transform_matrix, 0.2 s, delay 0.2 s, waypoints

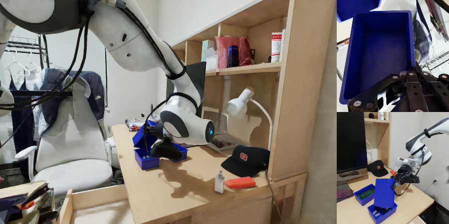R 535 99 181, -14 97 -20, -90 -5 42, 4. Camera 191 -551 390, 58 80 -16, 81 -59 2
matrix: -0.402 -0.904 -0.144 0.535 -0.239 -0.048 0.970 0.099 -0.884 0.424 -0.197 0.181; gripper: 0.004

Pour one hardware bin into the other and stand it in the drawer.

matrix: -0.407 -0.905 -0.129 0.537 -0.221 -0.039 0.975 0.100 -0.887 0.425 -0.184 0.184; gripper: 0.000
